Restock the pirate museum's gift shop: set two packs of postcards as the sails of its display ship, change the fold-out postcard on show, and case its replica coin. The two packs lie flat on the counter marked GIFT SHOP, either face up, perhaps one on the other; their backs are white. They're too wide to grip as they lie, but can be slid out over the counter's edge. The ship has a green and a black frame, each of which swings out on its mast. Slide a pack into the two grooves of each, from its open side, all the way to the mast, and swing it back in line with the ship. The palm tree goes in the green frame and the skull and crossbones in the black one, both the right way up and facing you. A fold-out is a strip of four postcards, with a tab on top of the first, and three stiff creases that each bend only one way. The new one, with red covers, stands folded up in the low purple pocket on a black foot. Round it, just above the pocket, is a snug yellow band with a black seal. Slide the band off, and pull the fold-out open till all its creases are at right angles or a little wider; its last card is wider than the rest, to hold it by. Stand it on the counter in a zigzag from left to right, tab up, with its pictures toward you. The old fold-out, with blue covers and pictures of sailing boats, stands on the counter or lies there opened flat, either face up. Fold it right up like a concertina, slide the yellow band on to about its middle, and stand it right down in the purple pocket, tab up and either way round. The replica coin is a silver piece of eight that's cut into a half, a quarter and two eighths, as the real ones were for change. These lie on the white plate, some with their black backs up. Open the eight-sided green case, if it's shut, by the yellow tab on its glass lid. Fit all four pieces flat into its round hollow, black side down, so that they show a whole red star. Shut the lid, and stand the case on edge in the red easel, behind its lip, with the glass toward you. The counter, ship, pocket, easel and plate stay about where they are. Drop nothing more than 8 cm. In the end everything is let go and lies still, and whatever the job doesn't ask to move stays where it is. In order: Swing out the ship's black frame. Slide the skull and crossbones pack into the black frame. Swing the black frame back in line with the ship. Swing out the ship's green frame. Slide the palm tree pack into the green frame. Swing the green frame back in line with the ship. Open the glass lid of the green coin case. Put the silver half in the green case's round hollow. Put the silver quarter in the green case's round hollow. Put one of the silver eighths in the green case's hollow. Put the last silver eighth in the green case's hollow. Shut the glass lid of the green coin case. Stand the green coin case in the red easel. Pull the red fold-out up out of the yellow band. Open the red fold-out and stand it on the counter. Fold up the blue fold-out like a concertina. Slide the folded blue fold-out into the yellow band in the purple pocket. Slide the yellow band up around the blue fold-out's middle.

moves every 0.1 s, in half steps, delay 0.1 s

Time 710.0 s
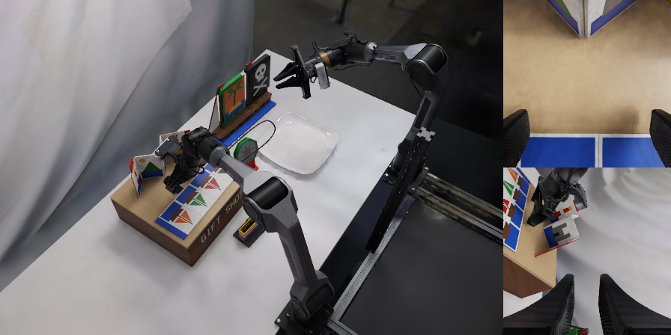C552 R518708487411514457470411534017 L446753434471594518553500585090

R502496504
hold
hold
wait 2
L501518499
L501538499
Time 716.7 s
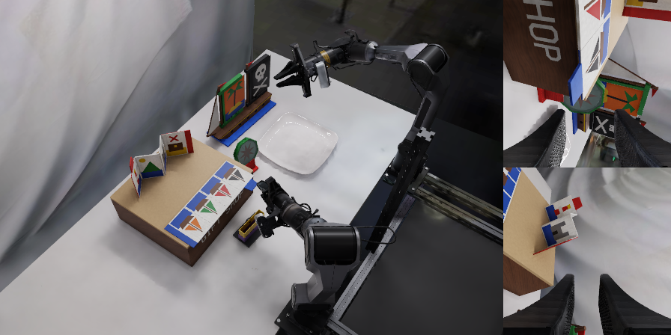C552 R518707487410514458470411534017 L504752423449535578470407522036

L497506506506496503500
L497500503
L497498503
L497496503500500506500
L497496503500500506500
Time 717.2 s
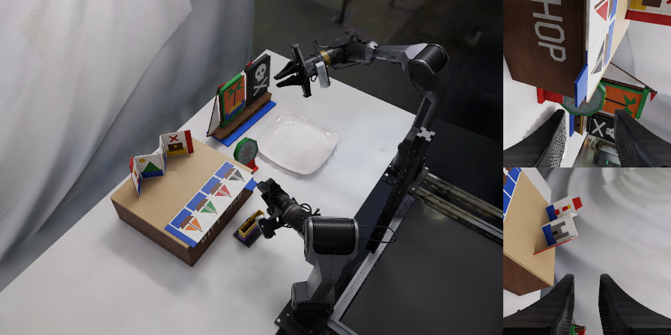C552 R518707487410514458470411534017 L504753423447534578467407518036

L500496503500500506500
L500496503
hold
hold
hold
hold
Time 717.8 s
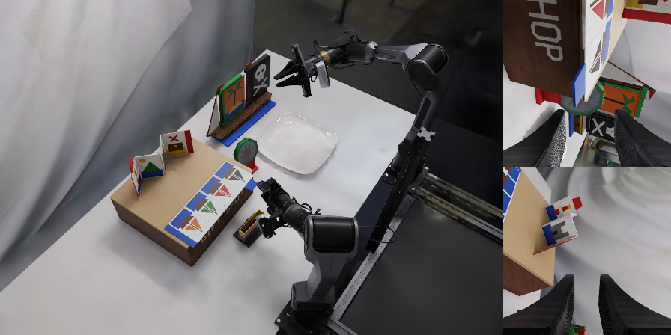C552 R518707487410514458470411534017 L504753424447533578470407518036

hold
L488524505
L475548507499500501500
L474542511
L481526512
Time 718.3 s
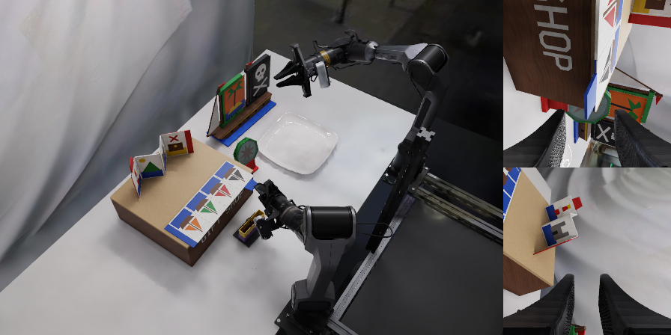C552 R518707487410514458470411534017 L502757424445533577471406520036

L480510522
L475502534
L475496540
L478500537
L487500523500502497490
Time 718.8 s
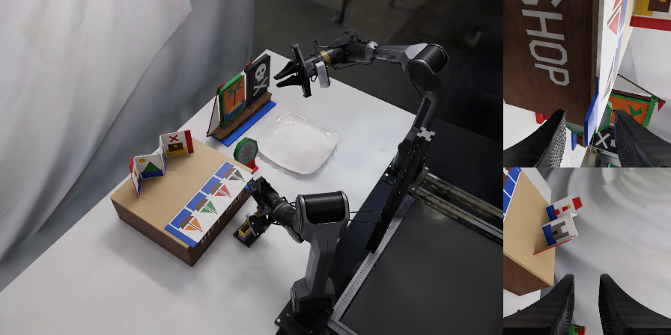C552 R518707487410514458470411534017 L497759430445532577472406518036

L493496510500502497490
L496484504498502496489
L496476504498502496493
L497466506499502499491
L496464504500502500494
